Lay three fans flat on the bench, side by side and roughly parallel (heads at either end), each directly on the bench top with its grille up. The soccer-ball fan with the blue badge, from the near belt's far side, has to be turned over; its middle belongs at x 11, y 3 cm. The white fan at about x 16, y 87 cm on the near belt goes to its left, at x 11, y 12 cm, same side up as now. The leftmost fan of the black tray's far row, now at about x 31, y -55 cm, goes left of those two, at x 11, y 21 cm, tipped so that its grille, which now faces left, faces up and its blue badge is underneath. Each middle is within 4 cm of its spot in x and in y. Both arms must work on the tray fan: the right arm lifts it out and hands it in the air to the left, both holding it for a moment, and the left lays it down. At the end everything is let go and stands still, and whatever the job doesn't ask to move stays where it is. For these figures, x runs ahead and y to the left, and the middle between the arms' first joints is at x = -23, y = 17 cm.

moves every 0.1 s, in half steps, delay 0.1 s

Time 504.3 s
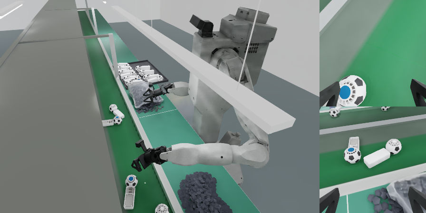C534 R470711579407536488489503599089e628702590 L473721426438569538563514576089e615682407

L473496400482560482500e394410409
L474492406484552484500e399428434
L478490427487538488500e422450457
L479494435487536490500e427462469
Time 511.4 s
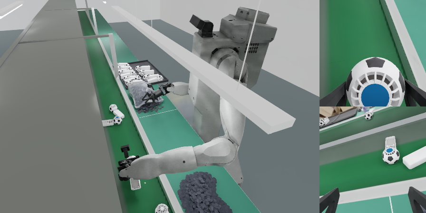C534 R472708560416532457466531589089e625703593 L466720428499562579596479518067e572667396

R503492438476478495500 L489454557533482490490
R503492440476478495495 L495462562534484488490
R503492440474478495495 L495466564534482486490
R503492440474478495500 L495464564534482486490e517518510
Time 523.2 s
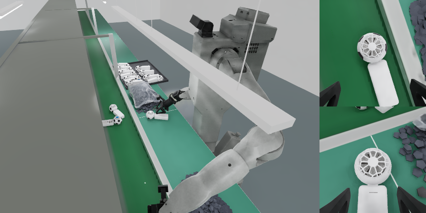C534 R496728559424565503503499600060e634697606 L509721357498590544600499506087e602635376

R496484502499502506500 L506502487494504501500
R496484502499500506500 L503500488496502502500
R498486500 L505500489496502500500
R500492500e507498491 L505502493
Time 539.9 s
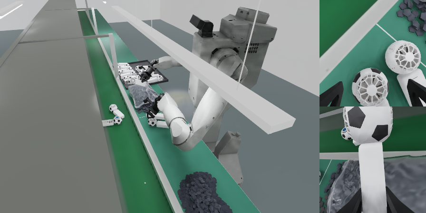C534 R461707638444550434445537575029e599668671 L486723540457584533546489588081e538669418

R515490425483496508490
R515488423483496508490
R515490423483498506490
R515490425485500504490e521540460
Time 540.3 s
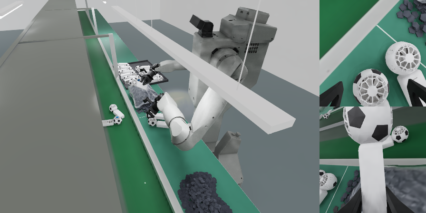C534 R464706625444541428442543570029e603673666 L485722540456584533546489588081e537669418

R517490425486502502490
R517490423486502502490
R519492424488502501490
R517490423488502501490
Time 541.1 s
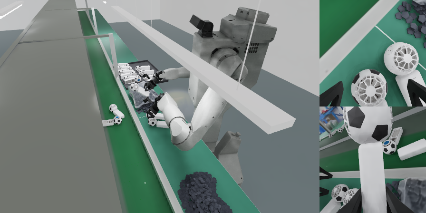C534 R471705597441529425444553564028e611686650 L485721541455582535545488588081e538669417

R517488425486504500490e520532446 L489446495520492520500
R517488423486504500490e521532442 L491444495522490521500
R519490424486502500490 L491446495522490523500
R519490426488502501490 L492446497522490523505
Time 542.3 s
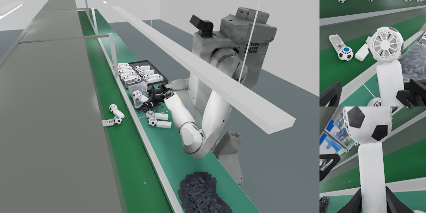C534 R481703557436514424450568554028e622698623 L478688541421536550540469586084e551672410

R503492478498500504490 L504494500506498505500
R504492478496500504490 L498484500507498507500
R504494478 L498486498506498505500e518516504
R502494482496500502490 L498488498504498504500e521518506
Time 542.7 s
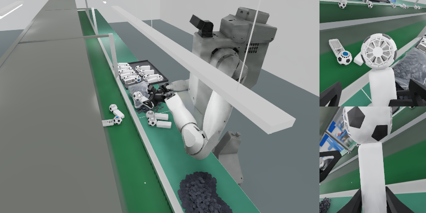C534 R482703553436512424450568553028e622699620 L478686541419531550540466585084e553674410

R502492484 L502494500504498504500
R502492484498502502490 L506498503504500502500
R502492484 L502490502504498504500
R501492488 L502492500
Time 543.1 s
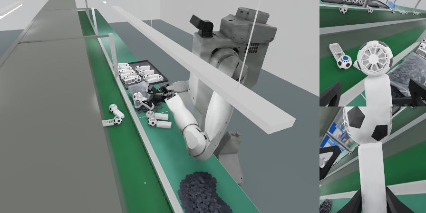C534 R482703550435511424450569552028e623699618 L477683540417527549539465585084e556676411

R501494494 L502496502e513514506
R500494500 Le513512506
R500494500 L504504502
R500494498 L506506503
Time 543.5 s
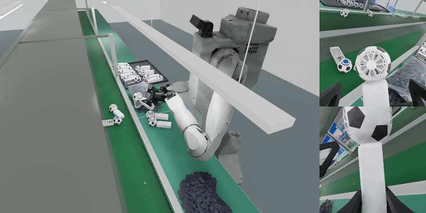C534 R483703550435511424450569552028e623699618 L477682540416525549539465585084e557677411

hold
hold
hold
hold
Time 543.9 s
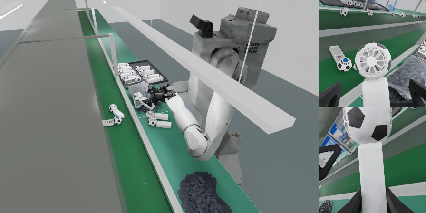C534 R483702549435510424450569552028e623699618 L477683540417526549539465585084e557678412

hold
L489506509502500502500
L478512518504498502500
L467516528
L458518529504498502500
L472508519e503526530
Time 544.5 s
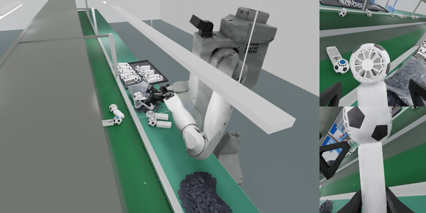C534 R483702549435510424450569552028e623699618 L474685544416524549539464585084e556680415

L474504515e505526529
L476512513
L481518522
L483510512
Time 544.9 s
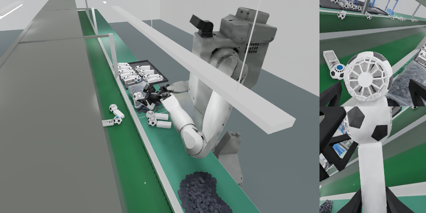C534 R483702549435510424450569552028e623699618 L468686548416522549539464584084e555684420

L485504508
L483502506e504514517
L483502508e504516519
L487506509
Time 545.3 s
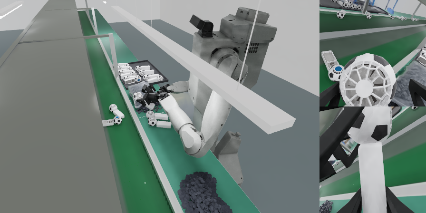C534 R482702549435510425450569552028e623699618 L465686549415522549539464584084e554685423

L491512511
L489508511
L491504509
L495500506500500500460
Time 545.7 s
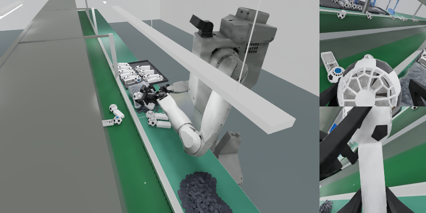C534 R482702549435510425450569553028e623699618 L462688550415522548539464585085e554687426

L500498504500500502460e506506505
L503498508502504502460e506506505
L505500507502504500460
L503500506502502498460
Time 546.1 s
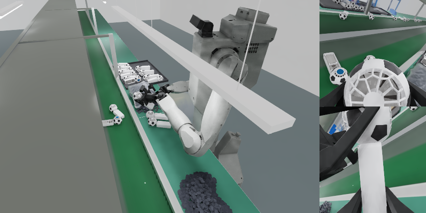C534 R482702550434510425450568553028e623699618 L461689550414522547538464585068e554687426

L503500506502502500460
L502500504
L502500504
L502500504
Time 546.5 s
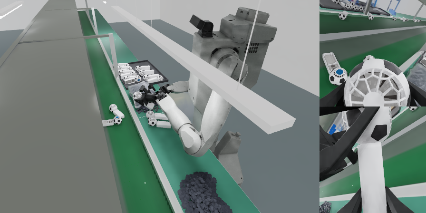C534 R482702550434510425450568553028e623699618 L461689550415522547538464585068e554687426

L502500504
L502500504
L502498502
hold
L502498502
hold
hold
L502498502
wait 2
R502500498498498500528
R502500498498498500528
R500500498498500500525
R490506513502506498506 L497500494
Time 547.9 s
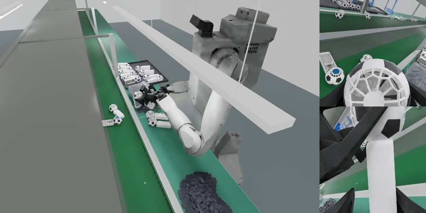C534 R484701547437509423448569550054e623699618 L462689552416522550540463584068e554688427

R490504513 L495500491
R493502509 L495500491
R495502506 L495500493
R510500517 L496500496
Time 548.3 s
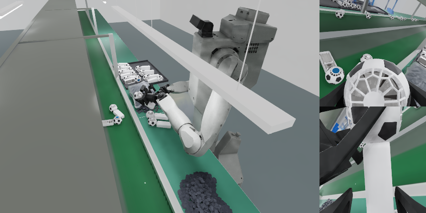C534 R483702549436509423449569551055e623699618 L462689552416522549540463584068e554688427

R523498531
R537498545
R551502546
R552500552 L508510487494500495490
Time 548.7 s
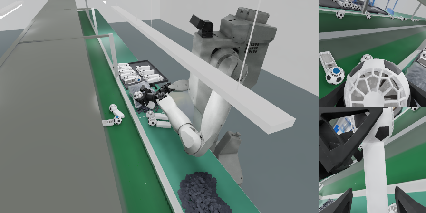C534 R487700555435509424449569551055e628696620 L462689551416522549540463584068e554688427

R553498550 L513520475489500493490
R547498546 L523532458485498490490e533500476
R544500541 L528540449481498488490e542502471
R536500534 L536548448481498486490
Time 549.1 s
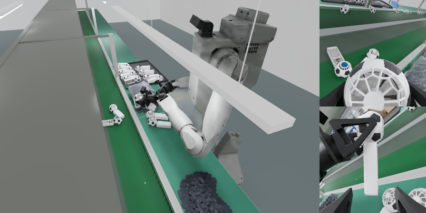C534 R495699565435509424449569552055e637689626 L464692546416529546537468587068e557687423

R533500530e536476498 L540550450481500486490
R526498523e529484489 L534544448481498486490
R520498518 L530540445481498486490e539496472
R519502512 L532540447481498486490e545500477
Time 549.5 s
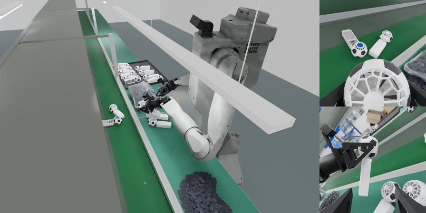C534 R501698572435508424449569551055e643684627 L471702534420545539533478592068e564685417

R517502512 L538548448481498486490
R509500509e514498483 L542552450480500486490
R506500501e509506477 L534544446480500486490
L530538445481498488490e542498483
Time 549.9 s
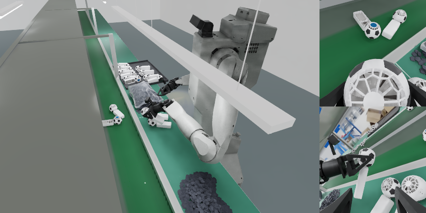C534 R503699574436509424449569551055e645683626 L477710526424556533531487594068e570684413

L530538447481498488490e548504489
L539552454482496484490
Re503508478 L546558467484498482490
Re503510474 L535552476488496484490
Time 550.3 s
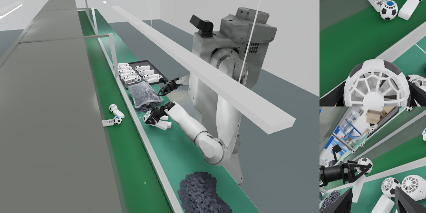C534 R503699573436509424450570551055e646684623 L483718516429566523528496596068e577684410

R498498502 L528552481489494487490e542528521
L527556495493492487490e548540538
L533558508496492485490e547546546
Re503508476 L538556520498494486490
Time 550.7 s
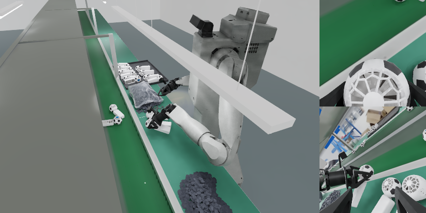C534 R503699573435509424450570551055e647685620 L487726511433573515523502597068e583687412

Re503510472 L519528514501498492490
R496498502 L503514508500498498490
L500516502500496498490e531524530
L503518506e538528537
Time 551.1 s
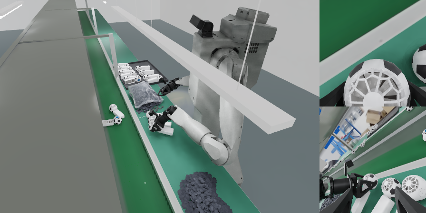C534 R503699573435509425450570551055e647686618 L490733513437576513521501598068e587692417

Re503508476 L515524512
Re501508472 L524528517501500492490
L511520507e523518525
L500512504e527520529
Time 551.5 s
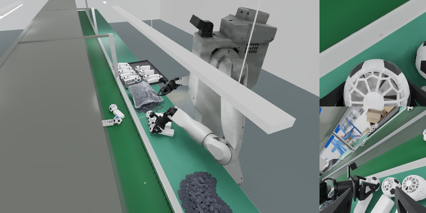C534 R503698573435509424450570551055e647687616 L492737513438578511519501598068e592695422

L505512509
Re502504482 L517516514
Re502504482 L507506507
hold
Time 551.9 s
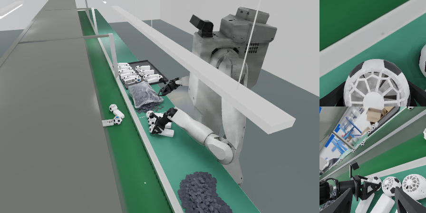C534 R503699573436509424449569551055e647687615 L492739514438578510518502598068e595697425

hold
hold
hold
L502502502500500498514
L502500502500500498514
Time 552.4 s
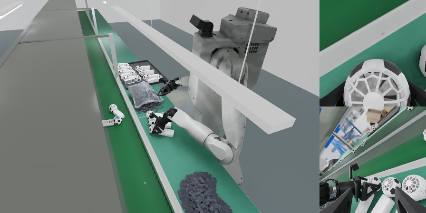C534 R503699573436509424449569551055e647687614 L492739514438578510518502598068e595697425

L502500502500500498513
hold
hold
hold
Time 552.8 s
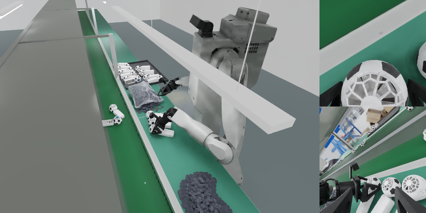C534 R503699573436509424449569551055e647688613 L492739514439578511519501598080e595697425

hold
L490478501502500504500
L479456504501500508500
L470430499502500514500e507508513
L463416490504500519500e511506511
L474414481504498521500
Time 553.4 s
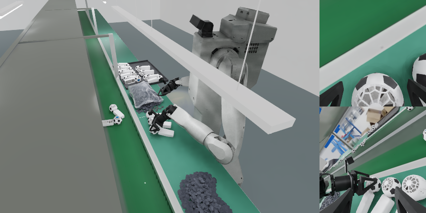C534 R503699573436509424449569551055e647688613 L487728513433574511518502598080e594698426

L490424479504502519500
L491426457504500521500
L487422434501498524500e537472456
L494424429501500524500e549470455
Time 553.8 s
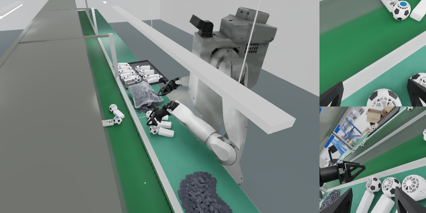C534 R503699573436509424449569551055e647688613 L483712508423563514518500598080e597695421

L507436438504500521500
L514472467503502510500
L504492480
hold
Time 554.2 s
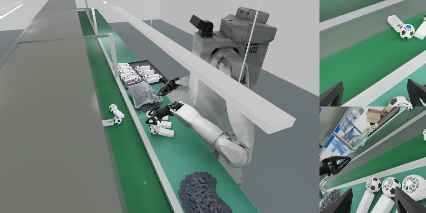C534 R503699573436509424449569551055e647688613 L483700498416552515518500598080e603689413

hold
hold
hold
hold
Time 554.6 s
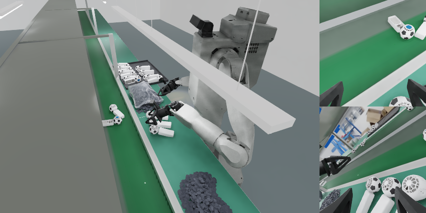C534 R503699573436509424449569551055e647688613 L483700498416552515518501598080e603689413

hold
hold
hold
hold
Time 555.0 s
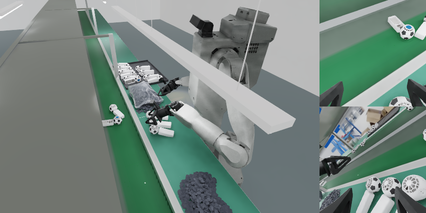C534 R503699573436509424449569551055e647688613 L483700498416552515518501598080e603689413

hold
hold
hold
hold
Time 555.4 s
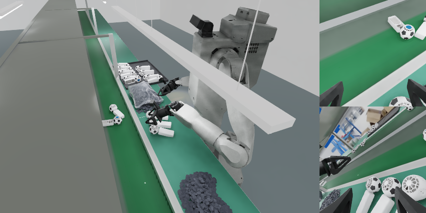C534 R503699573436509424449569551055e647688613 L483700498416552515518501598080e603689413

done
